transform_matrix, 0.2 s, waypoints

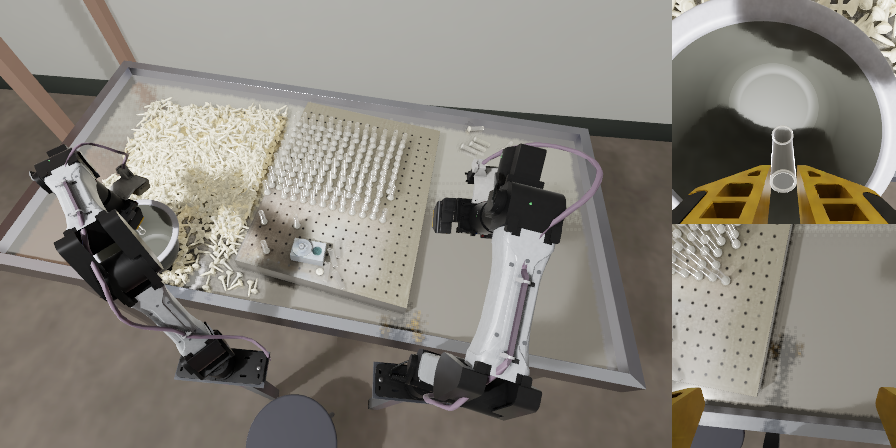R 272 -272 351, 45 0 -89, 1 -100 1, 94. L 293 497 182, 14 -3 -99, -24 -97 0, 12. Camera -103 -25 958, 49 2 -87, 8 -100 2
right matrix: 0.894 0.009 0.447 0.272 0.012 -1.000 -0.003 -0.272 0.447 0.008 -0.894 0.351; gripper: 0.094
left matrix: 0.960 -0.244 0.136 0.293 -0.242 -0.970 -0.031 0.497 0.140 -0.003 -0.990 0.182; gripper: 0.012

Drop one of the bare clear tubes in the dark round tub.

right matrix: 0.894 0.009 0.448 0.272 0.012 -1.000 -0.003 -0.272 0.448 0.008 -0.894 0.351
left matrix: 0.959 -0.247 0.140 0.291 -0.242 -0.969 -0.051 0.500 0.148 0.015 -0.989 0.174; gripper: 0.007
